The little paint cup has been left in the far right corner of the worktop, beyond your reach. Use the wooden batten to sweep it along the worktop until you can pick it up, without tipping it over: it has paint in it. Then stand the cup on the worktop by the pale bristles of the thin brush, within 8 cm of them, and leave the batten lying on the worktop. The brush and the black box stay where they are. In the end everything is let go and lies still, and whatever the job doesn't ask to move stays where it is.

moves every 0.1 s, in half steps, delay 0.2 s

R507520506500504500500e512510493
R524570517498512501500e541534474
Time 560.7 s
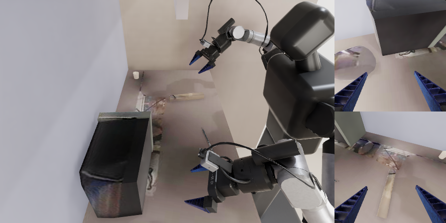C539 R539639518424557468459497591103e656610535 L518642336421558520524499597104e616644311

R551624516496520501500e573558448
R569648499493524502500e591568421
R570630474492522506500e589562406
R556594462492518508500e573548410
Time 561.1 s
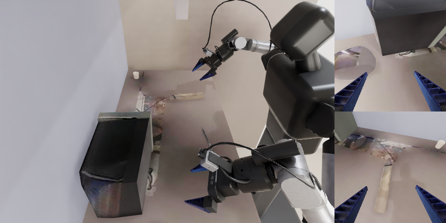C539 R545656522420555476470497595103e665617528 L518642336421558520524499597104e616644311

R534552466494512507500e545528436
R515518483497506503500e518510472
R504502495
hold
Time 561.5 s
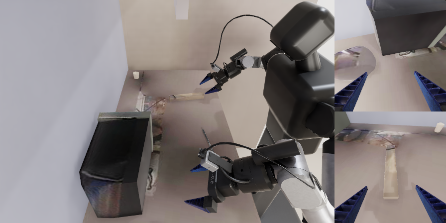C539 R555672516415550483481500598103e678626513 L518642336421558520524499597104e616644311

hold
hold
R488528497500500500468
R474554495500502500468
R474550495498502499481
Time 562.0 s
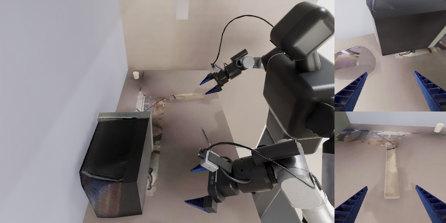C539 R555674516415550484481500598097e678627512 L518642336421558520524499597104e616644311

R481534495
R484528498
R488520497
R492512500
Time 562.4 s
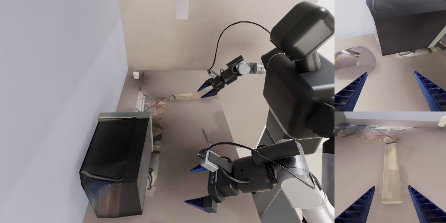C539 R551682515415550485482500598072e674633512 L518642336421558520524499597104e616644311

R496506501500500500460
R498502499500500500460
R498500499500500500460
R498500499500500500461
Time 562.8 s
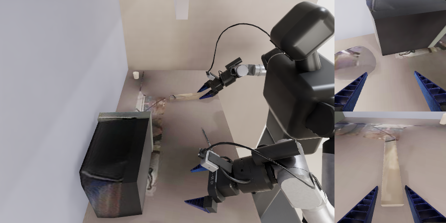C539 R550685515415550484482500598039e672635512 L518642336421558520524499597104e616644311

R498500499500500500463
R500500500500500500463
R500500500500500500463
R484456512
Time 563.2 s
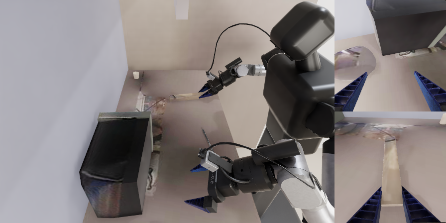C539 R549685515415550485482500598038e672634513 L518642336421558520524499597104e616644311

R470414525
R471430521
R490476507
hold
hold
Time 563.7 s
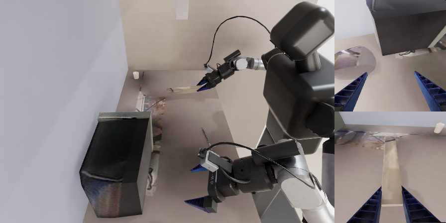C539 R546674518415550485483500598038e669632517 L518642336421558520524499597104e616644311

hold
R493498509e495502503
R477502529504502501490e477514508
R454506554506506502490e454530514
R433506575506508502490e433540518
R418504585506512502490e413542521
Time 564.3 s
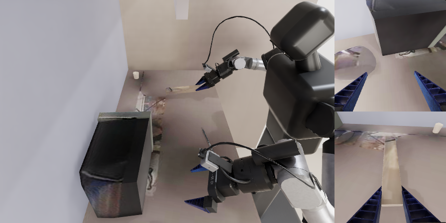C539 R543675522415550486484499599038e666634519 L518642336421558520524499597104e616644311

R408500593504514501490e398538521
R403494587502512501490e387532518
R403486581501514498490e382522515
R406482567496514499490e385510511
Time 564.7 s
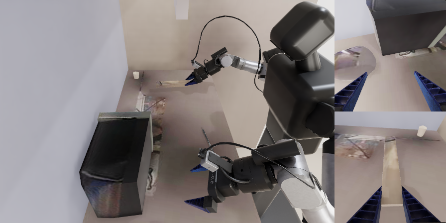C539 R526676540414551495492495600038e648642522 L518642336421558520524499597104e616644311

R417478552494510498490e395500506
R433482539492508498490e410494502
R447480527494506500490e433490502
R468486516e460492501
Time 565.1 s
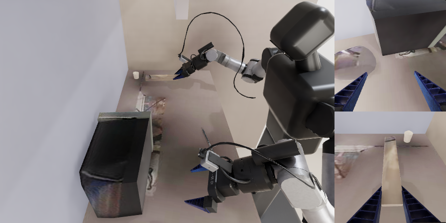C539 R509673553415553501500498600038e627644524 L518642336421558520524499597104e616644311

R488494505e484496500
hold
hold
hold
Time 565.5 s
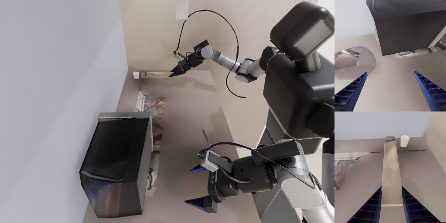C539 R503671556415553502502500600038e619643524 L518642336421558520524499597104e616644311

hold
R497512526500510500490
R495526555498518499490
R498526545498516499490
R498526545500516500490
R495530555500518500490
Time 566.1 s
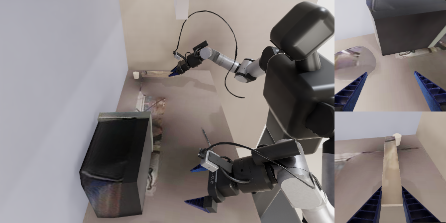C539 R503674562415553508510500600038e617643524 L518642336421558520524499597104e616644311

R497526547498516499490
R479520530498512499490
R460518524500512500490
R443514519500508500490
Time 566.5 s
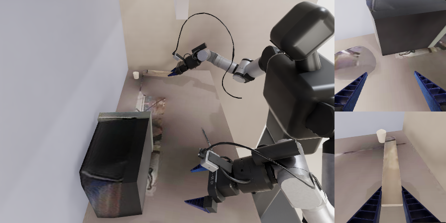C539 R502679572417553518521500598038e613642523 L518642336421558520524499597104e616644311

R434510515
R439506512
R456504502
R469502493
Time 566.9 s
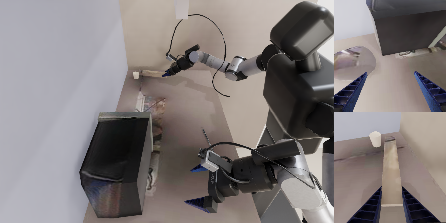C539 R490682576418553522525499597038e600638521 L518642336421558520524499597104e616644311

R480498488500498500490
R488498484500496500490
R491500481500490500490
R488500478500486500490
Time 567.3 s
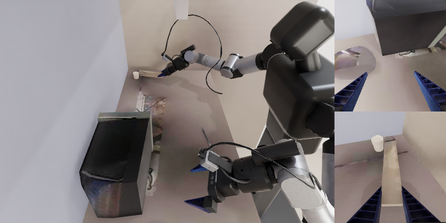C539 R484682575418553521525500597038e593633520 L518642336421558520524499597104e616644311

R485500471498486499490
R482498460498484501490
R482498451499482502490
R487500449500482500490
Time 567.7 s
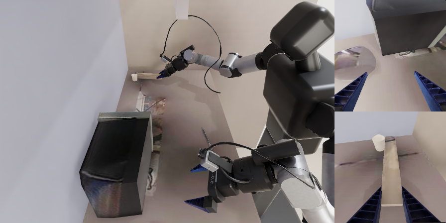C539 R482682569416553512514500599038e591632519 L518642336421558520524499597104e616644311

R490498447500480500490
R491500450500480500490
R494504448498480499490
R494500448498478499490
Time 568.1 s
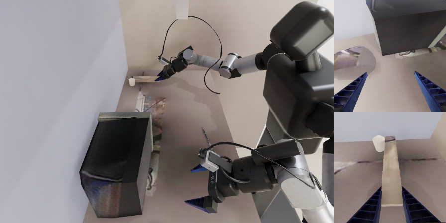C539 R479682559415553501500499600038e590632518 L518642336421558520524499597104e616644311

R497500451498480499490
R498500456499482502490
R501500452499482502490
R504500447498482499490
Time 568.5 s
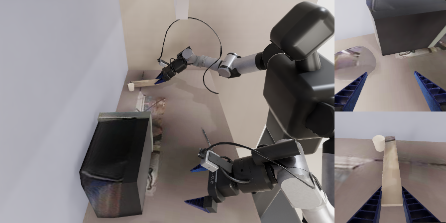C539 R478682549416553488485500599038e589632518 L518642336421558520524499597104e616644311

R506500448500482500490
R507502444500482500490
R512504443500484500490e521512508
R513502447500484500490e522512510
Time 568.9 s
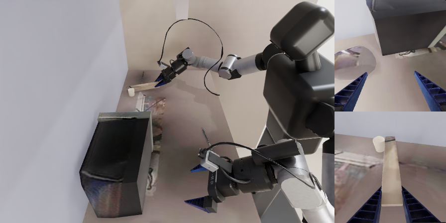C539 R479682538418553477472500596038e590634517 L518642336421558520524499597104e616644311

R512508472503490497490
R509502476500492500490
R511500470500490500490
R509504474500492500490
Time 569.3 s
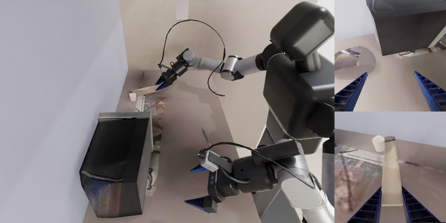C539 R481682529421553469464500593038e593636518 L518642336421558520524499597104e616644311

R506502479500494500490
R508504479498494499490
R507502481498494499490
R505502489
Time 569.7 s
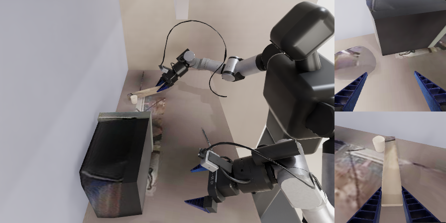C539 R482682525422553465459500591038e594637518 L518642336421558520524499597104e616644311

R502504499500512500490
R503508505499524502490e545524509
R505510504499520502490e543522508
R507510506502520501490
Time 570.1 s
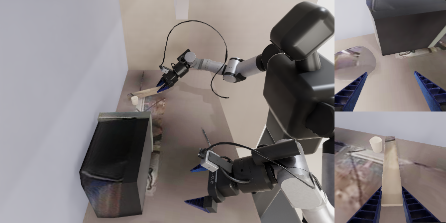C539 R483682524421552469464501593038e597640518 L518642336421558520524499597104e616644311

R502504507501524502490
R504506501499522504490
R502504499499512502490
R501502496
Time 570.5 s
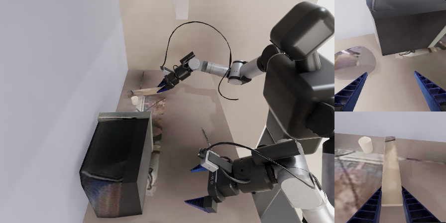C539 R483683526416551483481500598038e604644518 L518642336421558520524499597104e616644311

hold
hold
hold
R501502498500500500540
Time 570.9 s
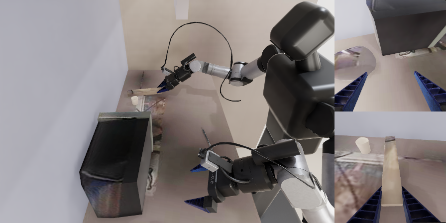C539 R483684526415551486484500599038e605645517 L518642336421558520524499597104e616644311

R500500500500500500540
R500502500500500500534
R502502501500500500514
hold
